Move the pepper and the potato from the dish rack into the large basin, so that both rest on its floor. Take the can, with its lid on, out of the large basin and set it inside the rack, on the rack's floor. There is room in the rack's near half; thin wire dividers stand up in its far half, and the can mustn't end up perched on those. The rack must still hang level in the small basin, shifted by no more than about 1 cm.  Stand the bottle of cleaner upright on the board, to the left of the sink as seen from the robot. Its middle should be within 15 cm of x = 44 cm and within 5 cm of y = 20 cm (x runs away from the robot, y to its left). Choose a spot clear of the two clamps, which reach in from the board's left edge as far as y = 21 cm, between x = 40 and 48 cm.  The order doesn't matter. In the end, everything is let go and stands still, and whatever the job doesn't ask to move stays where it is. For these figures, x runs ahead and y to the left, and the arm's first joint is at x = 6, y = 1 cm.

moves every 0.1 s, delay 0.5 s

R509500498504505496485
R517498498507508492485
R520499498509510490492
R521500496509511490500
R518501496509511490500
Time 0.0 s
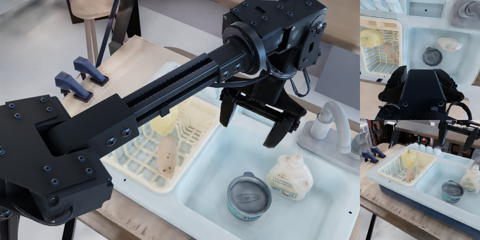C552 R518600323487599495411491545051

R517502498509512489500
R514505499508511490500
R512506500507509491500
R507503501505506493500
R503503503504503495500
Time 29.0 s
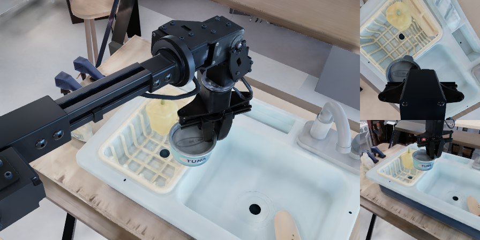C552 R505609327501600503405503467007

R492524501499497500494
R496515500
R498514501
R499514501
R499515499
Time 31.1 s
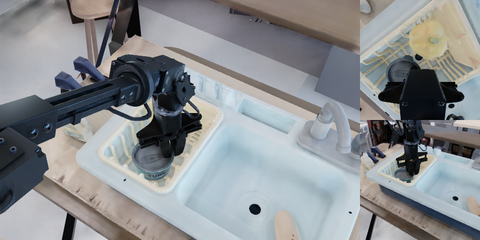C552 R492629333502600502408503461007

R499501500500500500514
R500501499499500500510
R500499500
hold
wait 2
R501489501501500500500
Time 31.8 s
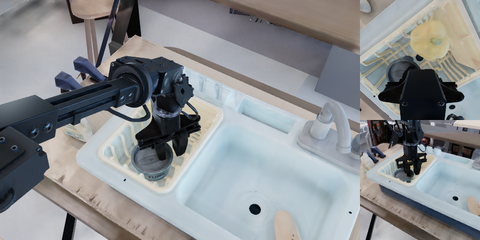C552 R492629333502600502408502461018

R501479502502499500500
R502464500502502501500
R503452499503506500500
R501455504503506500506
R496462510502505501506
R494471517501506501500
R493476522502506501500
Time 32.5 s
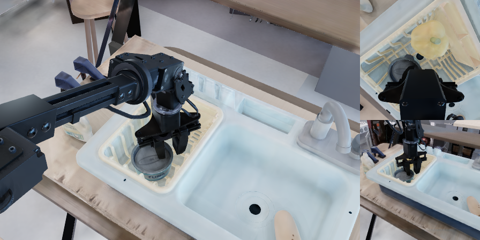C552 R492624332501600500408501461019

R492487525502504501500
R493497523501503502500
R493500519500502502500
R496500511
R497504507
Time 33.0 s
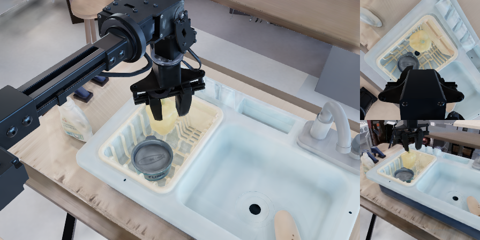C552 R492607337502600503404503471024

R497507505500501501500
R498507505
R498506504501501501500
R498507504
R498507504
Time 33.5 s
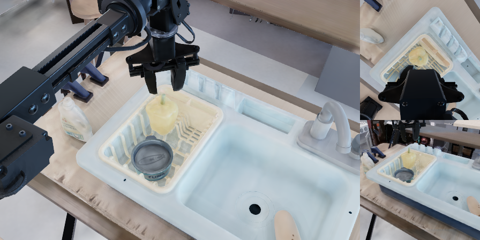C552 R490605346502600505403503476024

R498508504500501501500
R498506503
R498503501
hold
hold
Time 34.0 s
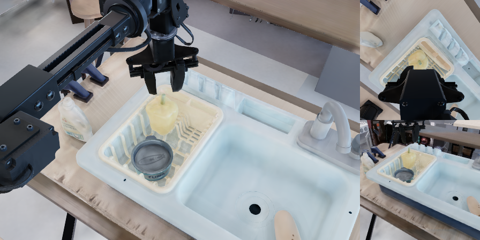C552 R490608348502600505403503478024

hold
hold
hold
hold
R500508500
R501517500
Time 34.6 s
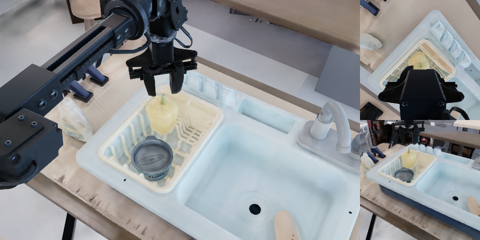C552 R489609349501600505402502478024

R501517499
R501513499
R502509499
R502506500
R501503500500501500475
R501501500500501500475
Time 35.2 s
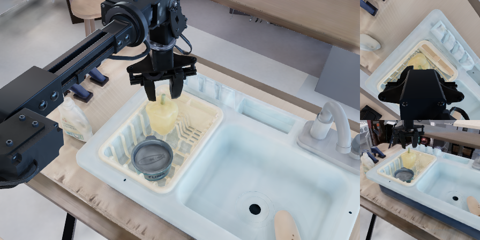C552 R489613349501600506402502479024

R502501499500501500488
R502501499
hold
hold
R500491499
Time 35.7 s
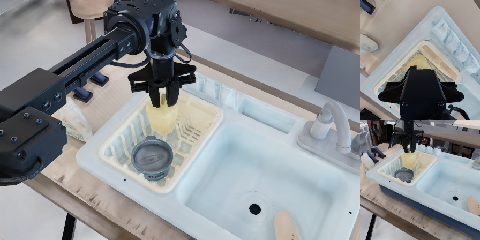C552 R489617349501600505402502479008

R500481500
R499463501
R499450501501499500497
R500466501
R500486500
R499495499
R499495499
R499496499
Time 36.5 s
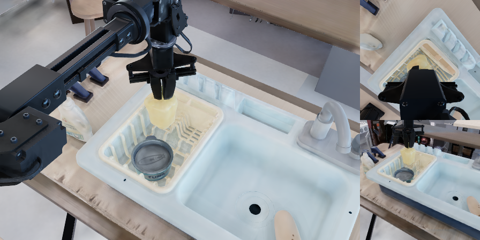C552 R489609349500600503402500479003

R499495499
R499496500
R499497500
R499498500
hold
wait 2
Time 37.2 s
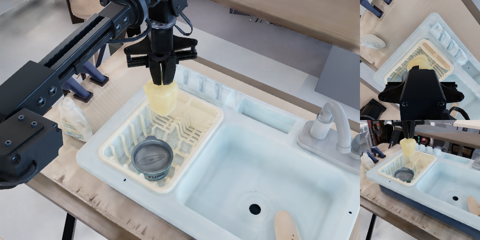C552 R489604349500600504402501479003

R512497495
R524495490
R532494486500502500497
R536497483499504501497
R537499482500504501497
R535501482500504500497
R535505482500504500497
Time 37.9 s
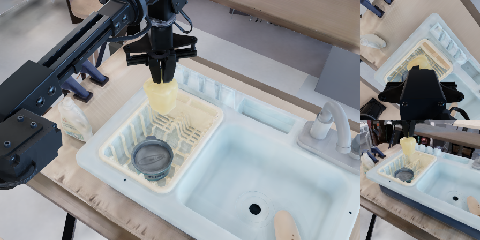C552 R490602348500600505403502476003

R535506482501503500497
R533511481500503501497
R531516480499504501497
R525524482500504501497
R520530484500503500497
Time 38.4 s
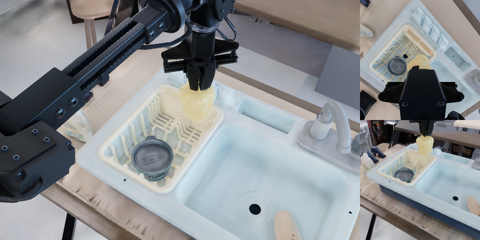C552 R505600340501600506402503479003

R511533487
R506529492499502501497
R503525494
R502516496
R502515497
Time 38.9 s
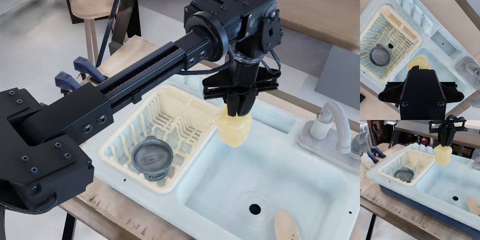C552 R516605333501600506402503482003

R503515498
R502516497
R502515497
R502513498
R502513497
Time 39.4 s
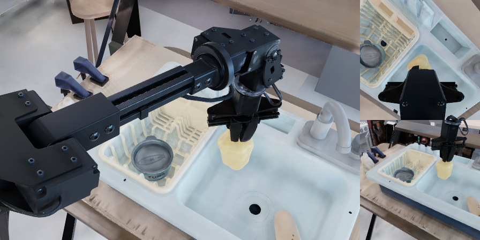C552 R517615330501600506401502483003

R502513497
R501511498
R502508498
R502507497
R502506498
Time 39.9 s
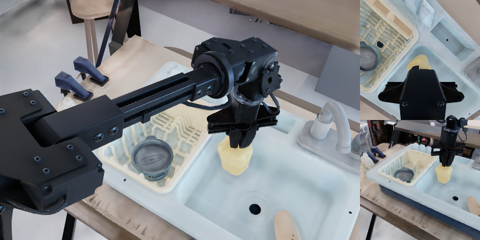C552 R517619331501600506401502484003

R501506498
R502505497
R502506497
R502504498
R501502499
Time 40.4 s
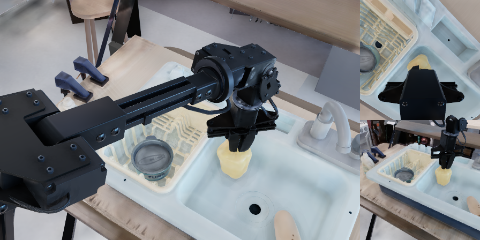C552 R517621330501600506401502484003

R501501499
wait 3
R500502499
hold
R500501499500500500521
R501501500500500500521
R500500500500500501515
R499497501
R499497502
R499497502
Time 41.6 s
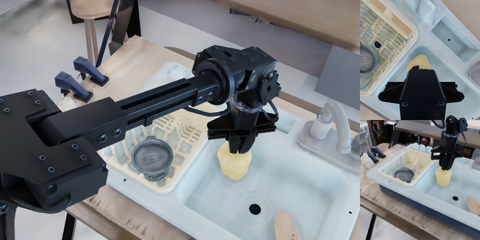C552 R518622330501600506401502484006

R500497501
R500490501501500499500
R500482501
R500469500500501499500
R500459501
R500455501
R499454501
R500472501
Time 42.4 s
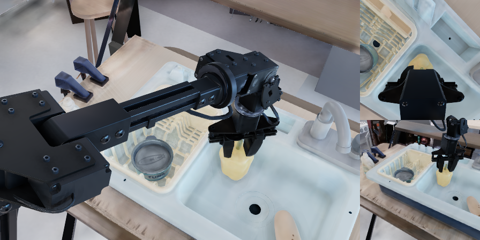C552 R518622330500600505401500484023

R500489501
R499498499
R499498500
hold
hold
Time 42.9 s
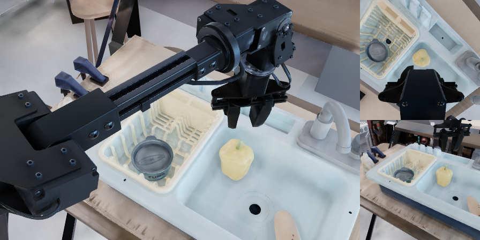C552 R518604330500600506401501483023

hold
hold
hold
hold
hold
hold
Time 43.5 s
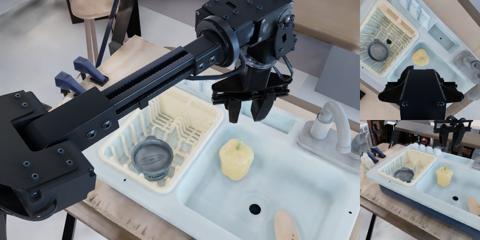C552 R518602330500600506401501483023

hold
hold
hold
hold
hold
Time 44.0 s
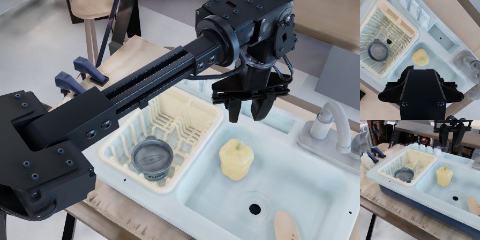C552 R518602330500600506401501483023

hold
hold
hold
hold
hold
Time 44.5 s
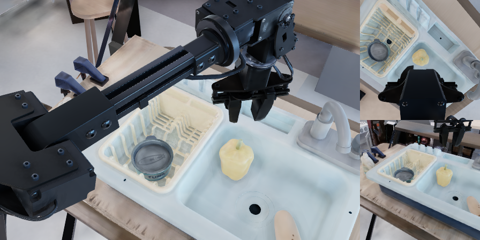C552 R518602330500600506401501483023

done
